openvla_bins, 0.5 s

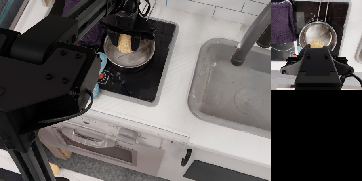R -18 -91 620, 0 41 91, 97 23 -10, 29. Camera 659, 0 -41 -91

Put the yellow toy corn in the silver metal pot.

131 131 143 129 128 127 83
